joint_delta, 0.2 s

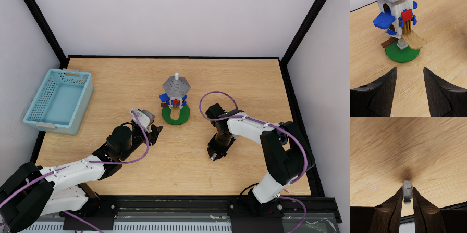R joints 27 96 51 -46 0 65, 199 -167 23, -3 0 -100, -62 -78 2, 14. L joints -44 68 20 39 -6 -1, 274 63 164, 78 -61 -16, -62 -79 -1, 41. Camera -152 0 963, 50 -1 -87, 0 -100 1

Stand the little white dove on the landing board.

R480461472498503470486 L500500500500500500499
